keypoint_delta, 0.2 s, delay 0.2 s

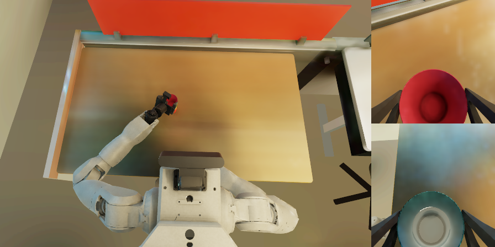R -42 1339 181, -83 53 18, 21 0 98, 79. L -75 1253 542, 46 53 71, 84 1 -55, 78. Camera 1423, 1 95 30, 100 -1 0

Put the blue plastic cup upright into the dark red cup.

R500500500501500505499500496 L499507498498499500507500496
